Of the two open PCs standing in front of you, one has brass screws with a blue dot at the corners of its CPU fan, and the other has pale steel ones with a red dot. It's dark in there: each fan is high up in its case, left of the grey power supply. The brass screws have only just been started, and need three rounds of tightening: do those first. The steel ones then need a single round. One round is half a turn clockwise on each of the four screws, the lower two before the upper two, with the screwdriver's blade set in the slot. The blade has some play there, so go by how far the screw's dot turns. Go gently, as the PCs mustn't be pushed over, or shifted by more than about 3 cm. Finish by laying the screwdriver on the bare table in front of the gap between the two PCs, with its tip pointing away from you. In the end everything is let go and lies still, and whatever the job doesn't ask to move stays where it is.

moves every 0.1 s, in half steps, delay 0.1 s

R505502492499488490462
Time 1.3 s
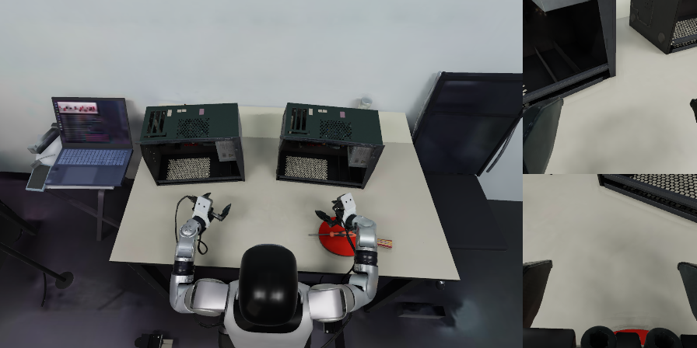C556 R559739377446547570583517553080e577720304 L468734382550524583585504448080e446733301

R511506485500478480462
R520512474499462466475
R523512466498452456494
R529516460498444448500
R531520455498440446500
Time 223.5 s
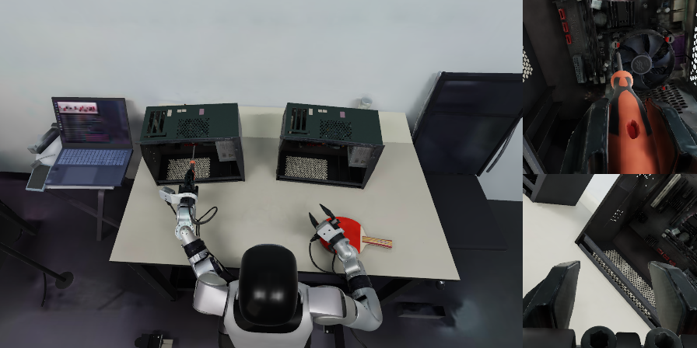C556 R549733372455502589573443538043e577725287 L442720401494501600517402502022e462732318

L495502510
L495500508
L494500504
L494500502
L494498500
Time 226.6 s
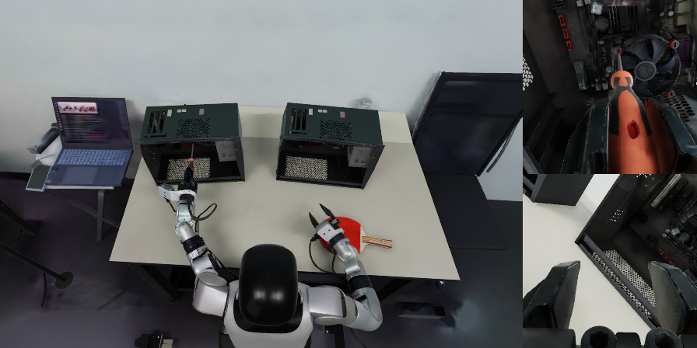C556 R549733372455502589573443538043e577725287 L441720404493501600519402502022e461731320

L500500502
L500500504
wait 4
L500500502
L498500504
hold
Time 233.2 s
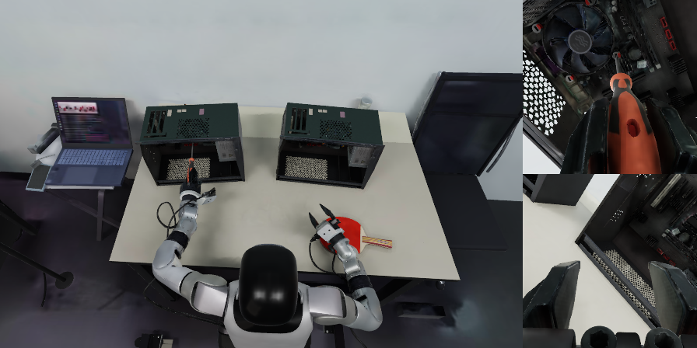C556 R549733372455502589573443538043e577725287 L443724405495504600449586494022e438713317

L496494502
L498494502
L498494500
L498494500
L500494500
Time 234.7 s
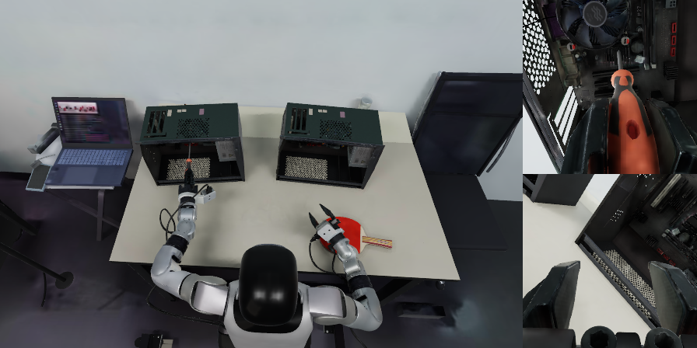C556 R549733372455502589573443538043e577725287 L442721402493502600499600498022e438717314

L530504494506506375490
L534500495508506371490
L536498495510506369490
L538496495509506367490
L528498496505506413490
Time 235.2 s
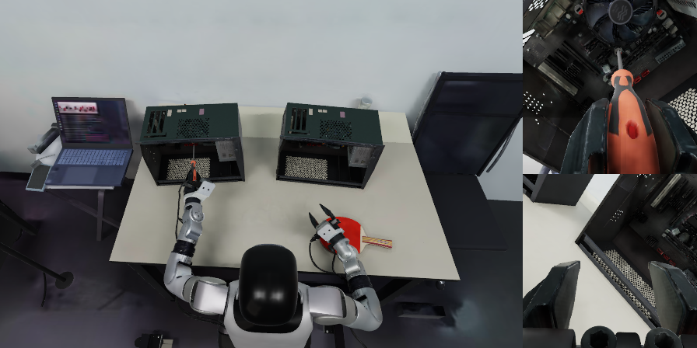C556 R549733372455502589573443538043e577725287 L447720401493501600582557505022e443725313

L518500497503506460490
L516502497501506490490
L520506496502508494490
L522506498500508496490
L524506498500508496490
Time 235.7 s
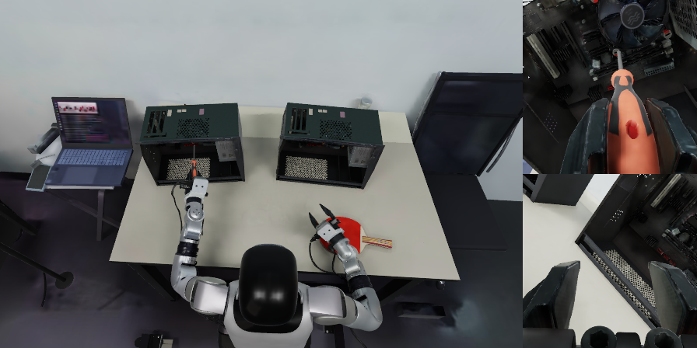C556 R549733372455502589573443538043e577725287 L446720401492502600590542506022e446728313

L522504498500508498490
L514504499
L508504499
hold
hold
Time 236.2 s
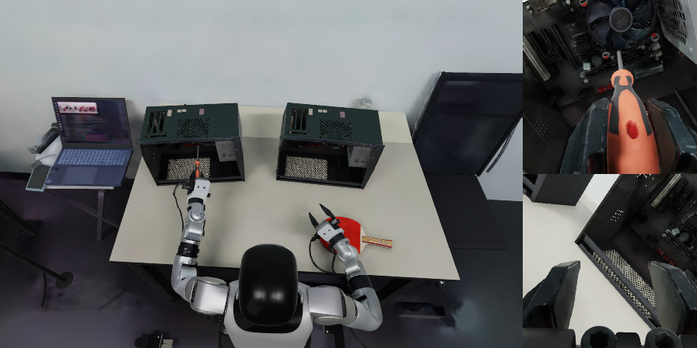C556 R549733372455502589573443538043e577725287 L449720401495502600591542503022e445727313

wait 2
Le480482500
Le460458501
Le450440504
L502506502e457432510
L496506500e469444509
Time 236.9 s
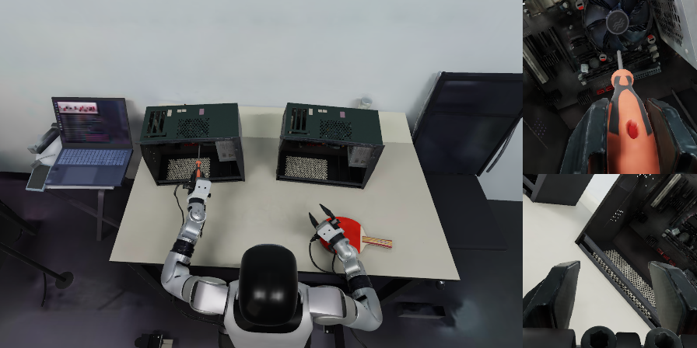C556 R549733372455502589573443538043e577725287 L451720401498501600591542501022e440722313

L486508497
L478504496498492500490
L476496498502492502490
L484496499502494502490
L490496501
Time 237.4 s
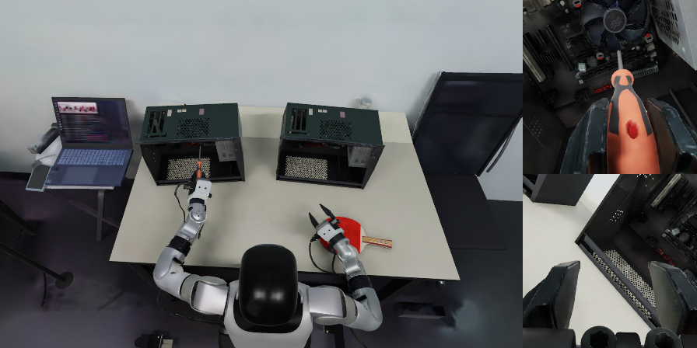C556 R549733372455502589573443538043e577725287 L450721401496501600591542503022e438717314

L496496500
L496498500
hold
hold
hold
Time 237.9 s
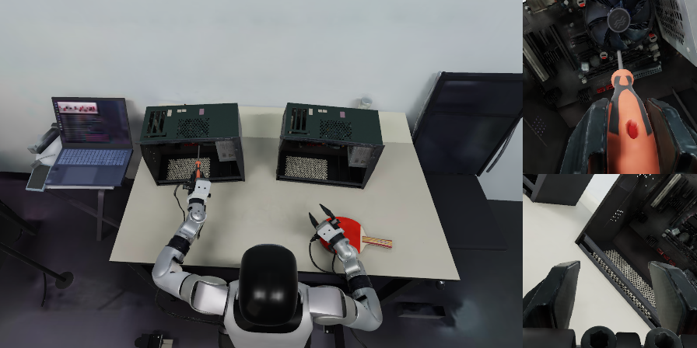C556 R549733372455502589573443538043e577725287 L449720401496501600591542504022e438717314

hold
L510498499502500452490
L520498500504500405490
L526494502508500373490
L524492502509500367490
L522492502510500369490
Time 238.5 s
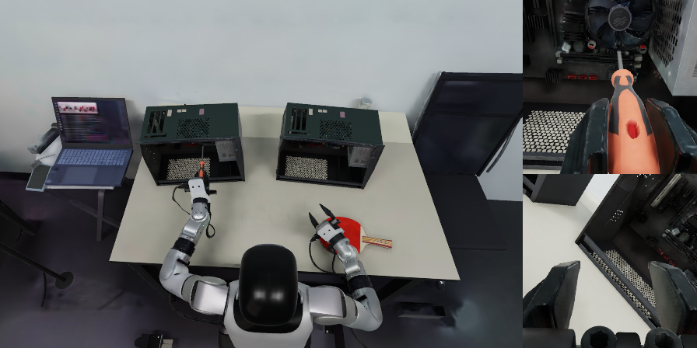C556 R549733372455502589573443538043e577725287 L453721401495501600597478505022e443723314

L520494502510498371490
L522496504510500377490
L520498504508502379490
L518496505509502387490
L517496507509502391490
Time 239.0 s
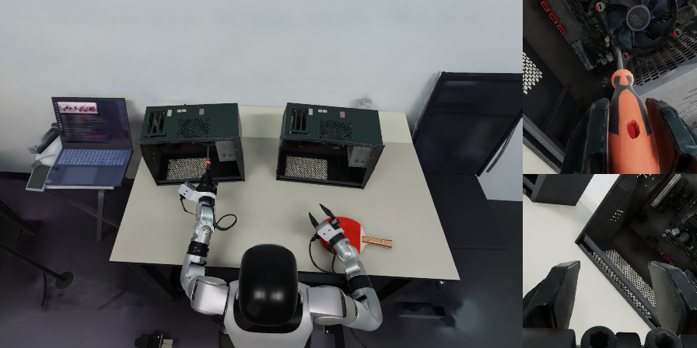C556 R549733372455502589573443538043e577725287 L457722403492502600538408505022e454731315

L513494509509502433490
L511496509506502471490
L513496507504504496490e519504507
L518496503502506498490e518504503
L518496501502506502490
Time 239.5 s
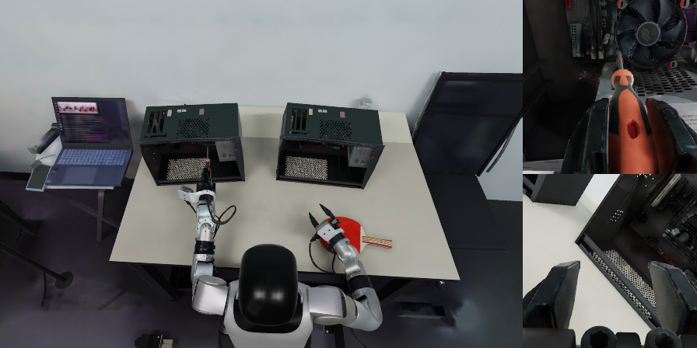C556 R549733372455502589573443538043e577725287 L456722404491502600507400503022e459733316

L518494501502506506490
L520494500502506504490
L520494500502506504490
L512494499
L508496499
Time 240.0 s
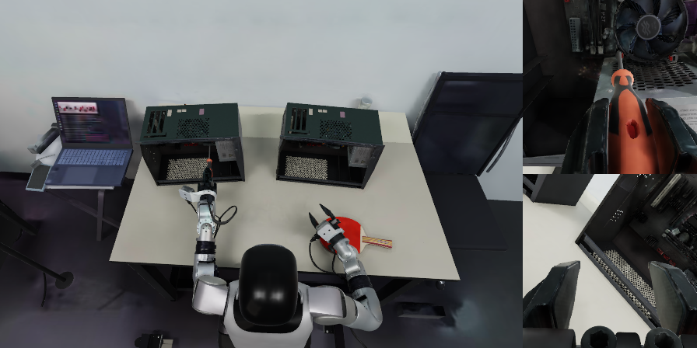C556 R549733372455502589573443538043e577725287 L458721404493502600509400502022e460733316

L504498500
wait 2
L502502500
L506504502
L504504500
hold
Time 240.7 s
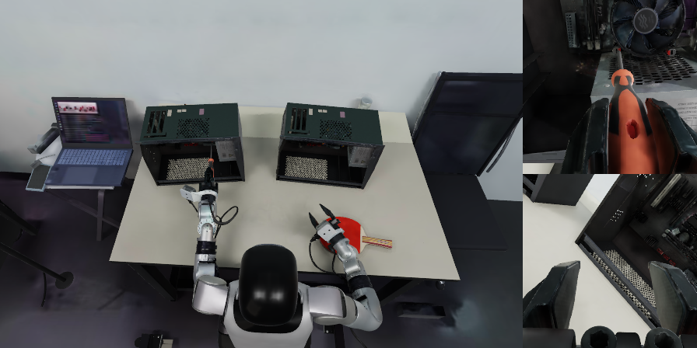C556 R549733372455502589573443538043e577725287 L459721404494501600509400501022e461733316

hold
hold
L500504502501498482490
L500504504501500466490
L496504504502498470490
L492502503501498484490e514502503
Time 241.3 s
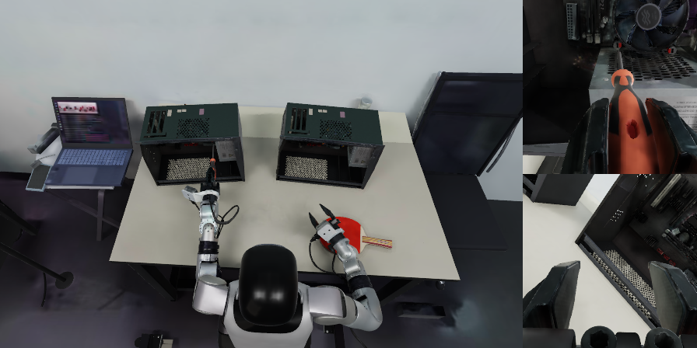C556 R549733372455502589573443538043e577725287 L460721404494501600497400501022e463734317

L496504502500500494490
hold
hold
hold
hold
